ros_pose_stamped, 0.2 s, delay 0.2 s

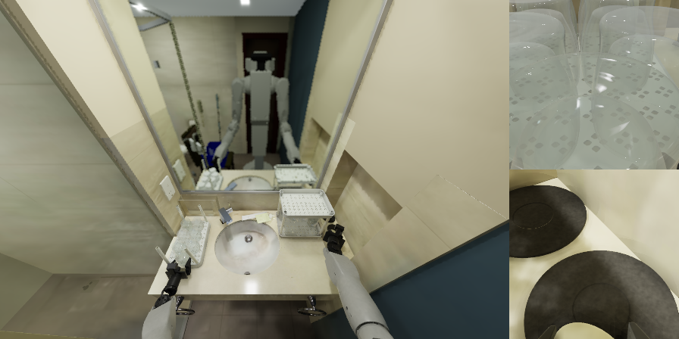R 630 -443 96, 76 -49 -42, -54 -84 -1, 36. L 490 479 64, 99 0 -16, 0 -100 -1, 70. Base. Camera 153 61 983, 79 1 -61, 0 -100 0
right_pose: {position: {x: 0.6302, y: -0.4433, z: 0.0961}, orientation: {x: 0.808, y: -0.241, z: 0.517, w: 0.149}}
right_gripper: {position: 0.0361}
left_pose: {position: {x: 0.4901, y: 0.4789, z: 0.0645}, orientation: {x: -0.762, y: 0.004, z: -0.647, w: 0.006}}
left_gripper: {position: 0.0701}
base: {forward: 0.0000, left: 0.0000, turn_left: 0.000}

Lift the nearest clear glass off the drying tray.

right_pose: {position: {x: 0.6256, y: -0.4421, z: 0.1161}, orientation: {x: 0.810, y: -0.241, z: 0.513, w: 0.151}}
right_gripper: {position: 0.0175}
left_pose: {position: {x: 0.4891, y: 0.4790, z: 0.0663}, orientation: {x: -0.762, y: 0.005, z: -0.648, w: 0.006}}
left_gripper: {position: 0.0571}
base: {forward: -0.0001, left: 0.0000, turn_left: 0.000}
